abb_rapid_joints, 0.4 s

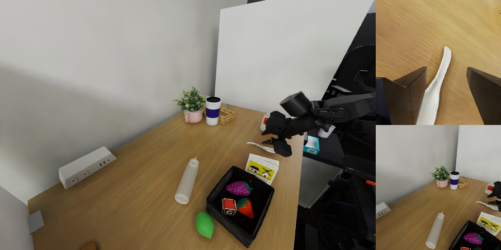R joints 1 115 79 -16 8 -31, 514 -20 282, 62 -14 -77, 33 -85 42, 40. Camera 491 538 652, 54 -66 -53, -79 -61 -4
MoveAbsJ [0.6,114.6,79.2,-15.7,8.2,-30.6], vmax, fine, tool0;
g_MoveTo 40.2;

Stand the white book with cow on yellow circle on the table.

MoveAbsJ [1.8,114.7,80.7,-18.1,7.8,-27.4], vmax, fine, tool0;
g_MoveTo 39.6;
